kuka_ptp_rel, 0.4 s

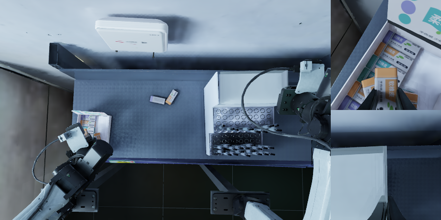R joints -11 91 94 -66 -5 -10, 372 -371 240, 47 0 -88, -1 -100 0, 3. L joints -41 71 34 -38 -34 -63, 229 236 61, 53 28 -80, 45 -89 -1, 19. Camera 266 -53 900, 8 2 -100, 1 -100 -2

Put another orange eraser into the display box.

R: GRIP(0.3)
L: PTP_REL {A1 0.73, A2 0.75, A3 -0.76, A4 1.85, A5 0.08, A6 0.67}
L: GRIP(0.0)
